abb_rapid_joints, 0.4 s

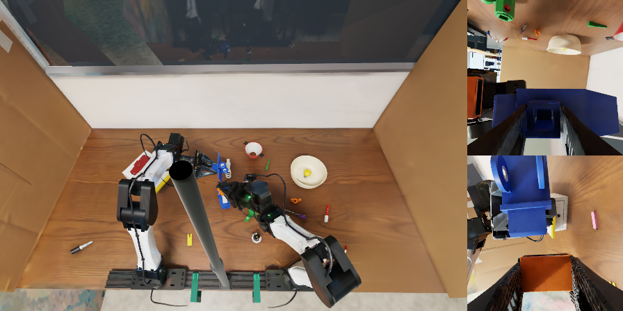R joints 30 76 30 27 -28 82, 293 11 201, 49 82 -29, -14 -25 -96, 46. L joints -6 115 89 -53 70 -107, 386 50 200, -4 -94 -34, 99 0 -11, 27. Camera -91 -44 1017, 55 2 -83, 1 -100 -1
T_ROB_R: MoveAbsJ [30.0,75.6,30.4,27.2,-28.0,81.6], vmax, fine, tool0;
T_ROB_R: g_MoveTo 46.1;
T_ROB_L: MoveAbsJ [-6.2,115.4,88.9,-52.6,70.3,-107.4], vmax, fine, tool0;
T_ROB_L: g_MoveTo 26.5;

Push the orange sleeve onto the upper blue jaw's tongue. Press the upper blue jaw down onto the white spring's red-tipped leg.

T_ROB_R: MoveAbsJ [28.3,79.3,34.9,27.7,-30.5,80.3], vmax, fine, tool0;
T_ROB_R: g_MoveTo 0.6;
T_ROB_L: g_MoveTo 0.0;
